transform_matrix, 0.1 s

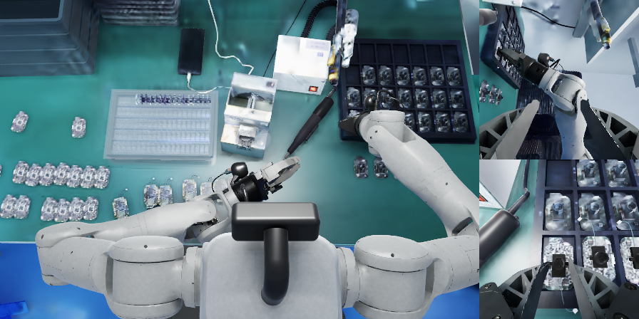R 468 -291 42, 50 0 -87, -1 -100 0, 29. L 282 -86 199, 50 -86 12, 0 14 99, 56. Camera -45 48 1195, 32 0 -95, 1 -100 0
right matrix: 0.866 -0.008 0.500 0.468 -0.008 -1.000 -0.002 -0.291 0.500 -0.002 -0.866 0.042; gripper: 0.029
left matrix: 0.865 0.002 0.501 0.282 0.496 0.144 -0.856 -0.086 -0.074 0.990 0.123 0.199; gripper: 0.056

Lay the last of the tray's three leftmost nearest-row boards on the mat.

right matrix: 0.865 -0.008 0.502 0.469 -0.008 -1.000 -0.003 -0.292 0.502 -0.001 -0.865 0.044; gripper: 0.030
